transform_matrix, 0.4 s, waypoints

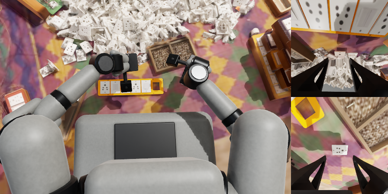R 351 -195 61, -2 -1 -100, 90 -43 -1, 74. L 415 72 62, 34 4 -94, -8 100 1, 59. Camera 86 21 939, 21 -4 -98, -3 -100 3
right matrix: 0.430 0.903 -0.017 0.351 0.903 -0.430 -0.006 -0.195 -0.013 -0.013 -1.000 0.061; gripper: 0.074
left matrix: -0.938 -0.080 0.336 0.415 -0.072 0.997 0.038 0.072 -0.338 0.012 -0.941 0.062; gripper: 0.059

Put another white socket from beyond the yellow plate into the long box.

right matrix: 0.430 0.903 -0.017 0.351 0.903 -0.430 -0.007 -0.195 -0.013 -0.012 -1.000 0.062; gripper: 0.075
left matrix: -0.940 -0.053 0.336 0.433 -0.046 0.999 0.030 0.076 -0.338 0.013 -0.941 0.020; gripper: 0.058
